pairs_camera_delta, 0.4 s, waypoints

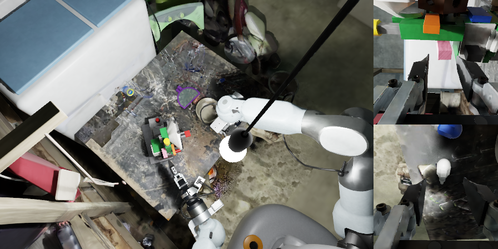R 210 -16 1099, 20 13 97, -70 -67 23, 42. L -65 149 908, -53 -80 28, 2 33 95, 31. Camera 1099, 0 -33 -94

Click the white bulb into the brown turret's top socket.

R: position x=+11 y=+4 z=+52 rotation rx=-0.5 ry=+0.6 rz=+2.0 grip=+1 | L: position x=+0 y=+0 z=+0 grip=+1
